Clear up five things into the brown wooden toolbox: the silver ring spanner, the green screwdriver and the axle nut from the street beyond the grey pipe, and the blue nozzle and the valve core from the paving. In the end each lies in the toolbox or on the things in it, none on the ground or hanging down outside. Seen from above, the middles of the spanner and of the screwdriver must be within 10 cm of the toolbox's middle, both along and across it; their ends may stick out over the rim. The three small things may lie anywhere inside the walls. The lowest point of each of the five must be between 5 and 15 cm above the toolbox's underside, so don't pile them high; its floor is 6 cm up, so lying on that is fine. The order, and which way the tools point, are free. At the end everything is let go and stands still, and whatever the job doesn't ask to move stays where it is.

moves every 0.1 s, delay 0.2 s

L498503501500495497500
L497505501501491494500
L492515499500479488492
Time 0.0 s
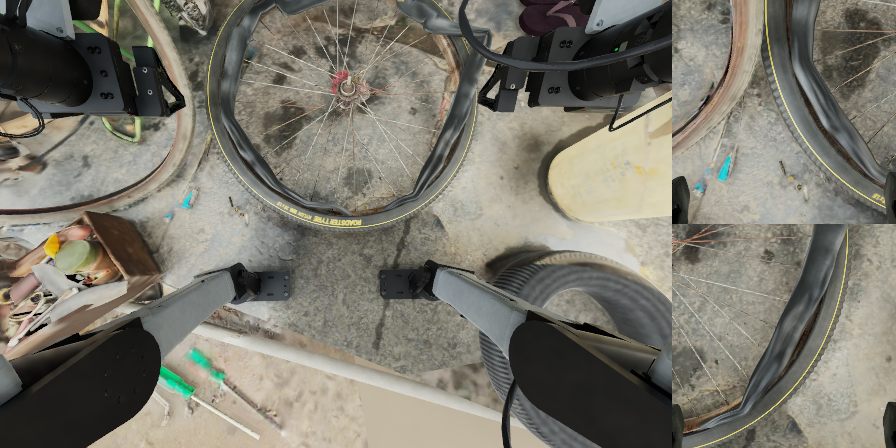C580 R561563308500589545600501500098 L432564306497590544600501503098

L487522498499468483492
L481529495498454478486
L478531494498445475490
L476534492498439474486
L476534492497436475491
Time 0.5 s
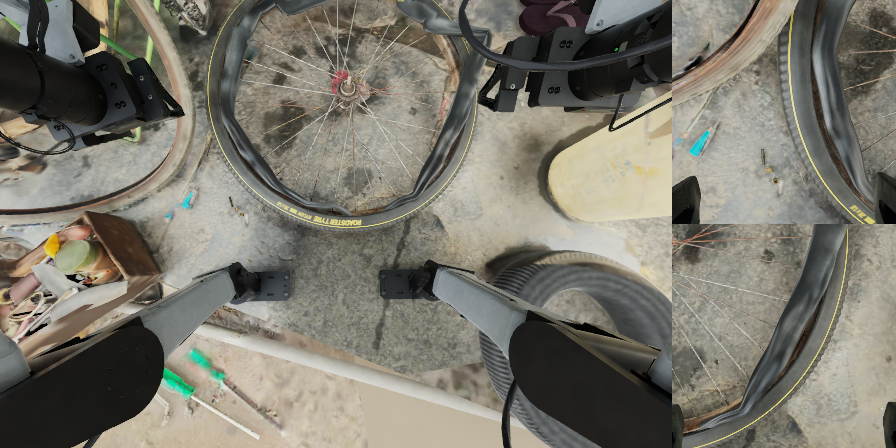C580 R561563308500589545600501500098 L427575304499593536589484542082

L476535492497434477486
L475535493496433478491
L474538493495432480486
L473540493494431480491
L473543492493431482487
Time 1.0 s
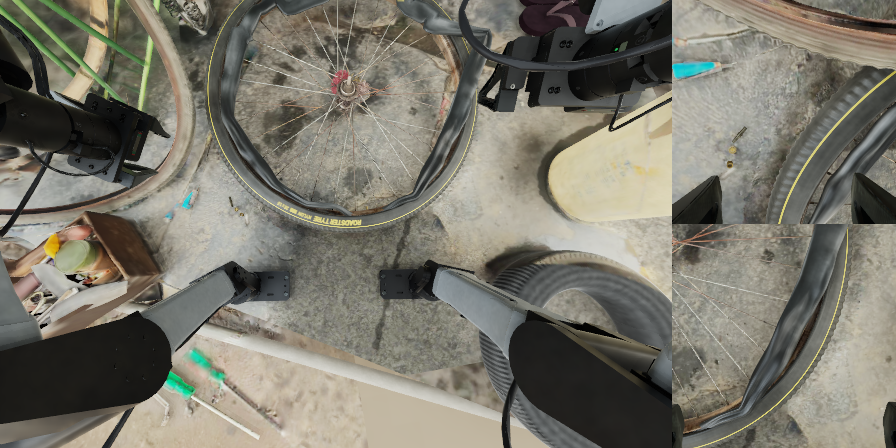C580 R561563308500589545600501500098 L417590299500596527525474593062

L473543490493431484491
L474542490493433486489
L475541490492436488493
L476539491493442491493
L478538492493446493500
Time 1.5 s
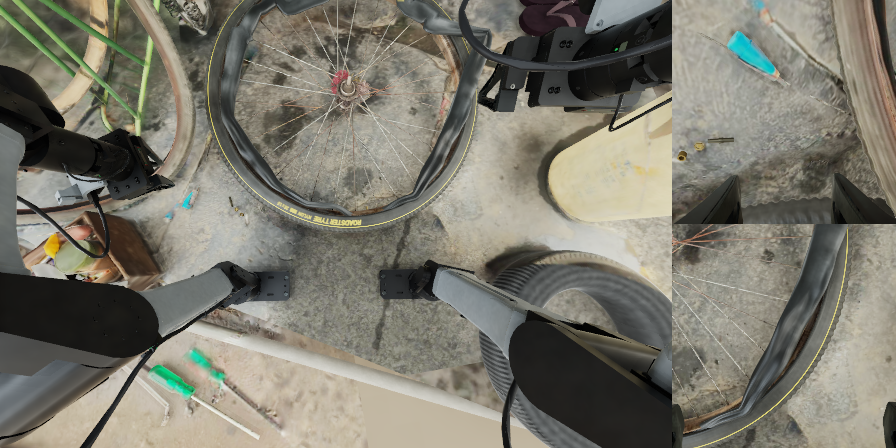C580 R561563308500589545600501500098 L407609295504598517439489578042

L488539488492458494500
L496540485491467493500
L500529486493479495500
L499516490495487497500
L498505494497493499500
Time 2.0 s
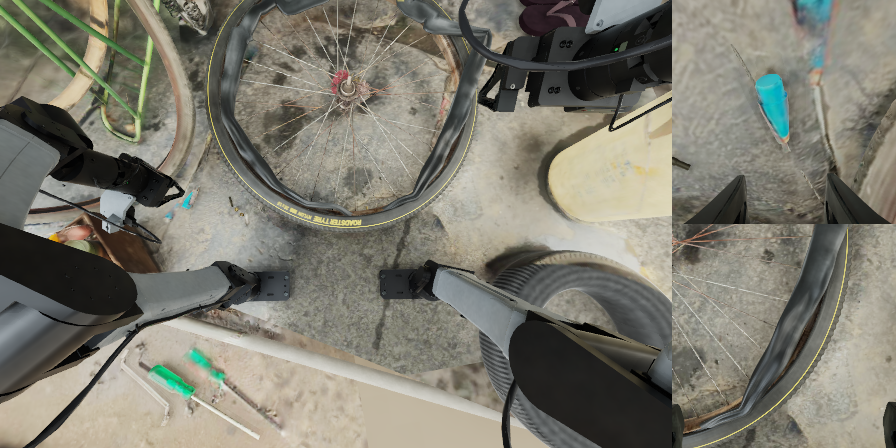C580 R561563308500589545600501500098 L404622293506599511412500547040

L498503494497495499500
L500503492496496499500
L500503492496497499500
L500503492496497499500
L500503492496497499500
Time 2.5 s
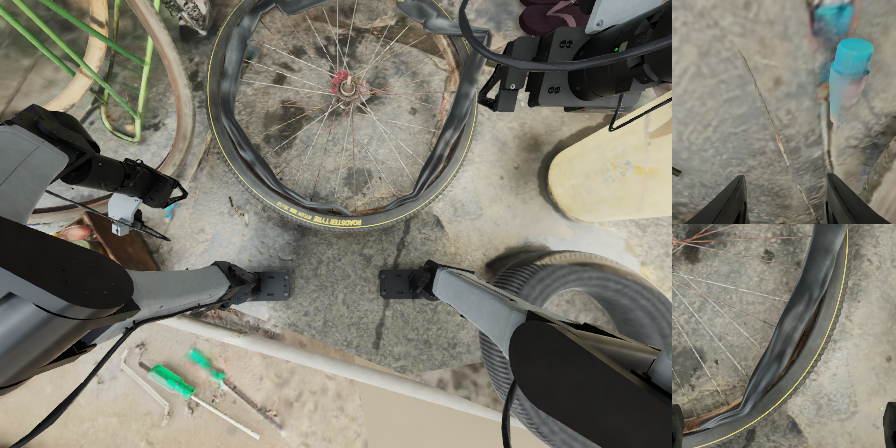C580 R561563308500589545600501500098 L404622293505599512410499544040

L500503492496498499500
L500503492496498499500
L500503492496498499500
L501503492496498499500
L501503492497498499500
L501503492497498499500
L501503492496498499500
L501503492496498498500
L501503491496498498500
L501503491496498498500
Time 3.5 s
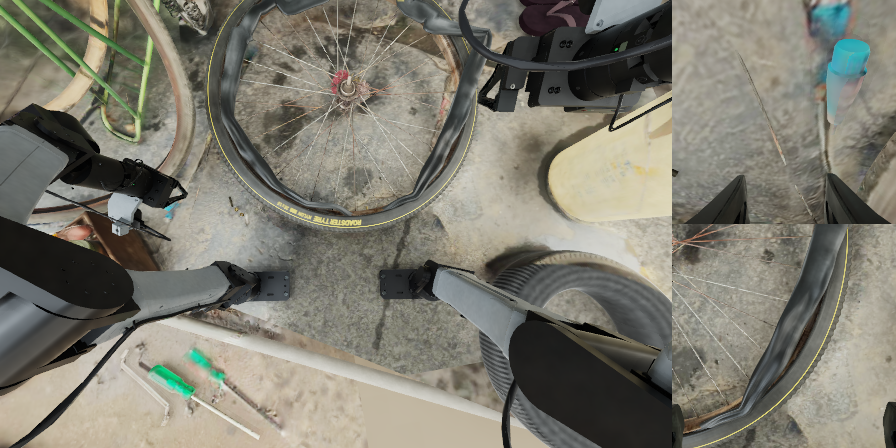C580 R561563308500589545600501500098 L404623293505599511410500543040

L501503491496498498500
L502503492496498498500
L502503492496498498500
L502503492496498498500
L502502492496498498500
L502502492496498498500
L502502493497498499500
L501502493497498499500
L501502493497498499500
L492505493495498504500
L482507494493498508500
L473514496491498512500
L467519499490498513500
L471520500493498511500
L477520501496499508500
L484516499498499505500
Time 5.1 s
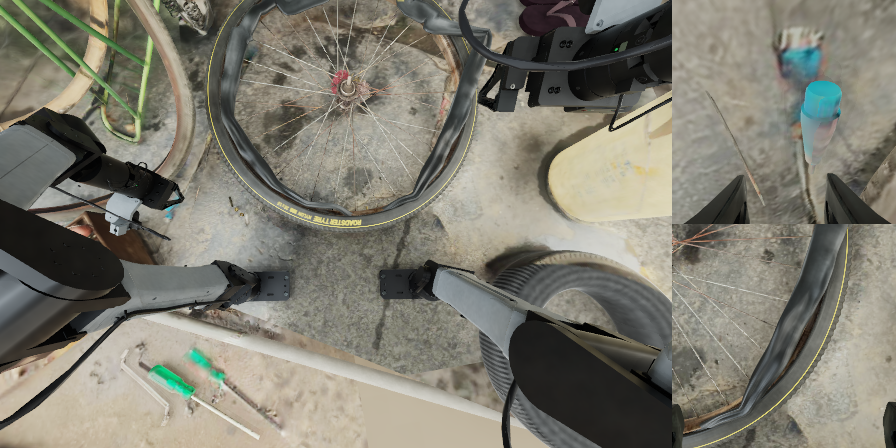C580 R561563308500589545600501500098 L397629292496600502410495543040

L491516495497499502500
L496515491497500500500
L499514491496500499500
L501512491496500499500
L502512491496500499500
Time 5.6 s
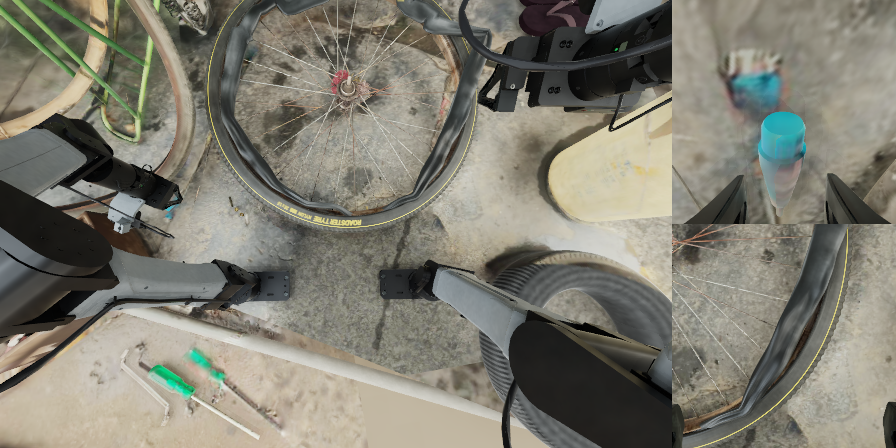C580 R561563308500589545600501500098 L393634293492600502409492542040

L502509491496500499500
L502507491496500499500
L501505492497500499500
L501505492497501499500
L501505492497500499500
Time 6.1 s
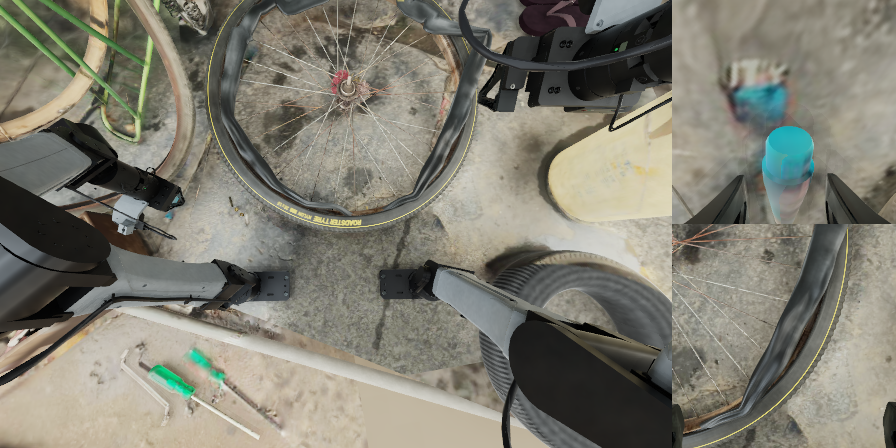C580 R561563308500589545600501500098 L393635292493600502409493542040

L501505492497500499500
L501505492497500499500
L501505492497500499500
L501505492497500499500
L501505492497500499500
L501505492497500499500
L501505492497500499470
L501506492496500499470
L501505493497500500484
L501505494497500500492
L501505494497500500492
L502505493497500500492
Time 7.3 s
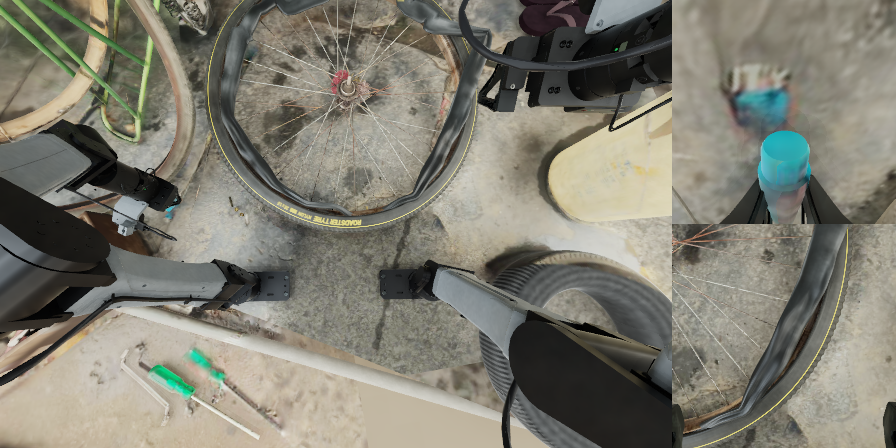C580 R561563308500589545600501500098 L393636292493600502409493542019

L502505493496500500490
L502505493496500499490
L502505493496500499490
L501505493497500500490
L510497488493501497490
L520490482490501494490
L525468476487502494490
L527445475487503495490
L512422476491507500490
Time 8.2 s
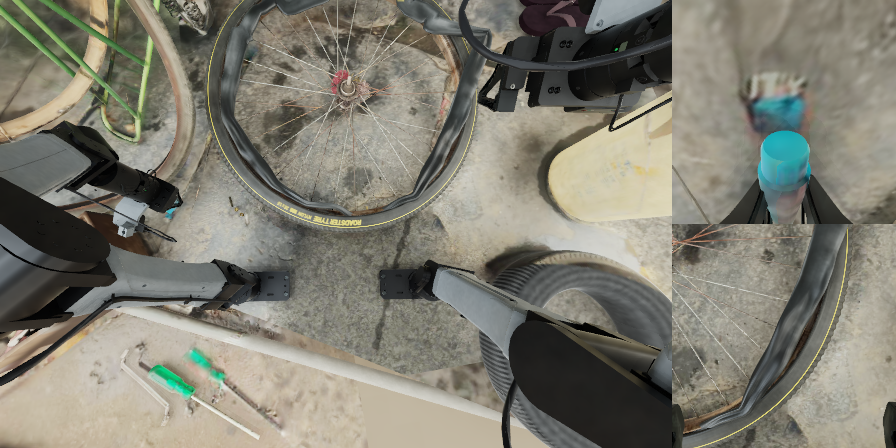C580 R561563308500589545600501500098 L397633288498600494410501543019

L500411472493509504490
L486417463495512504490
L477425457495514503490
L466438450497517502490
L461446450499520503490
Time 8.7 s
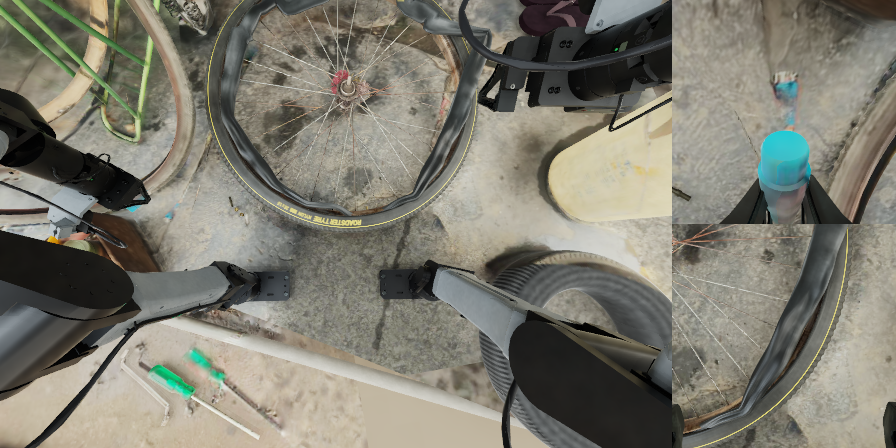C580 R561563308500589545600501500098 L390602280489599496414493550019

L456459444501522502490
L454467443502523502490
L452481441502524500490
L450492442501525498490
L452507446499524495490
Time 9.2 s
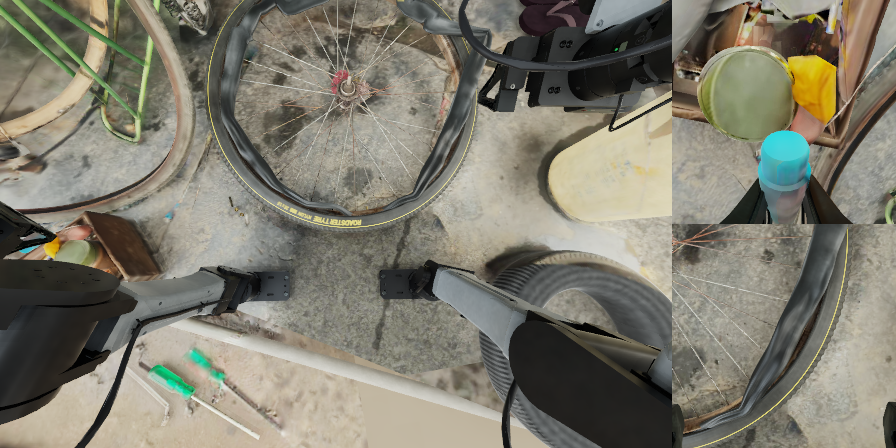C580 R561563308500589545600501500098 L368588255484599499422488561019

L455515450498523494490
L465527464498521492490
L472534475498518491490
L481535488498513494490
L484532496499509498490
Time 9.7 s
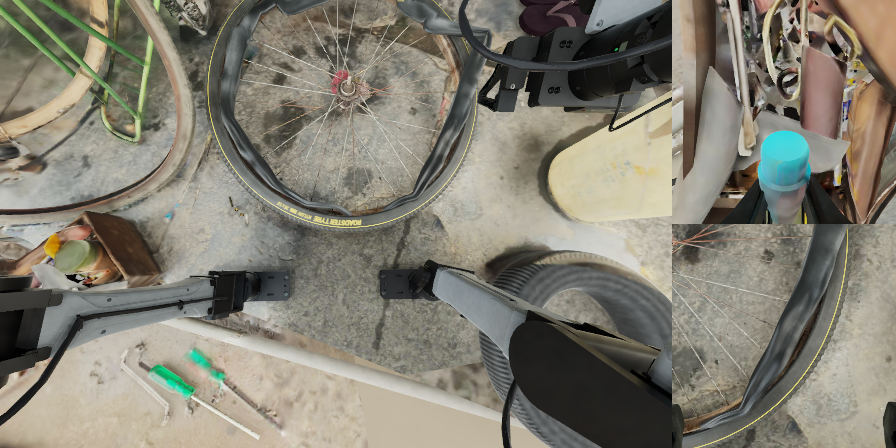C580 R561563308500589545600501500098 L353597236494600499433497574019

L493524499500506500490
L502521499500503498490
L503514499
L501507499
L498503499
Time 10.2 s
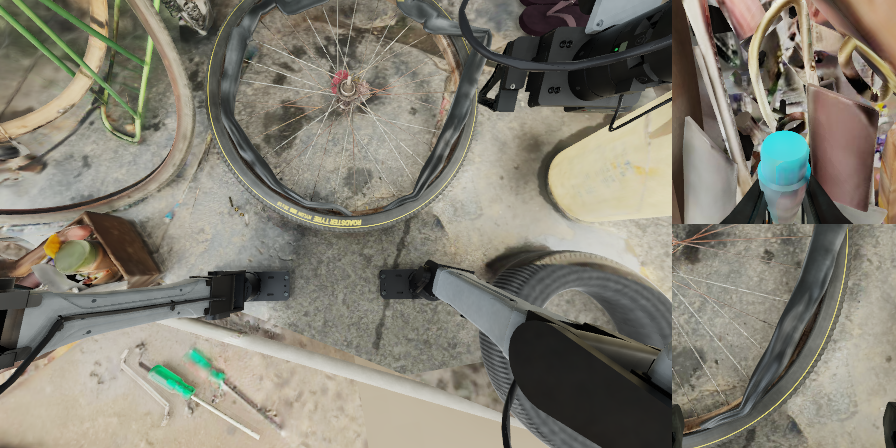C580 R561563308500589545600501500098 L352608236500600499439501579019

L499502499
L500502499
L500502499
L500502500
L500502499
L500502499
L500502500
L500502499
L500502499
L500502499
L500502499
L500502500
L500502500
L501502500
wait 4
L503501500500501499514
L505501500500500498509
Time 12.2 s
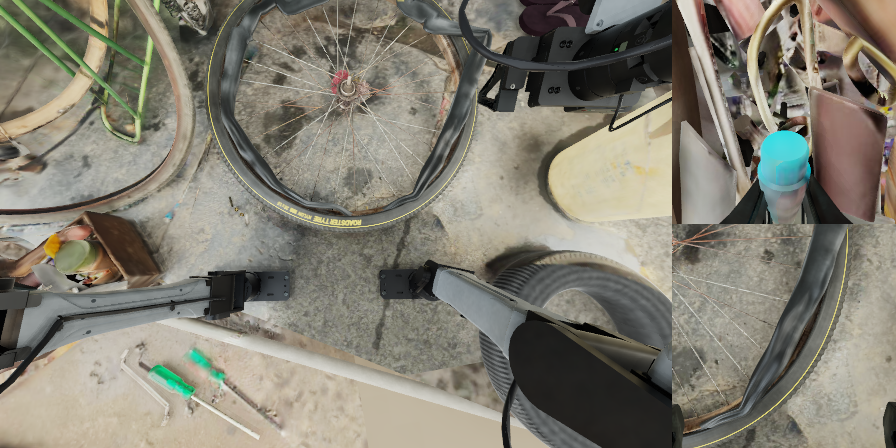C580 R561563308500589545600501500098 L351608236499600499439501579019

L506492500500500497506
L506483499500499497500
L510465505500504502500
L513450510501509508500
L532449522500521510500
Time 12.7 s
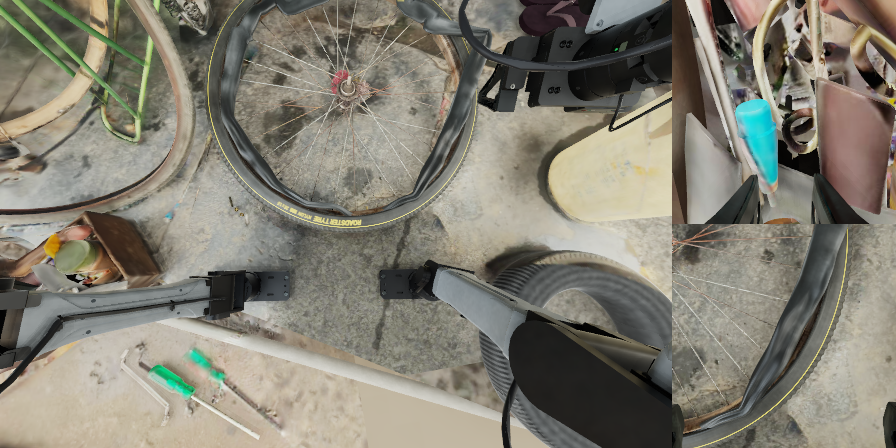C580 R561563308500589545600501500098 L352606236501600499440502580028

L547447533500530513500
L562460544500539509500
L565474545499542506500
L562491544499543503500
L560501544499544502500
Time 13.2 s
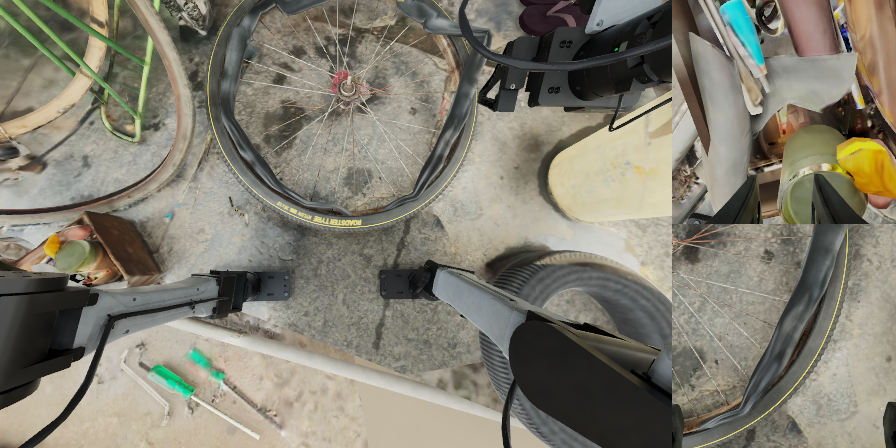C580 R561563308500589545600501500098 L371591247490599500471497596028

L557509546500544503500
L553513548502544504500
L549519550503543505500
L546523551505542505500
L545526552506542505500
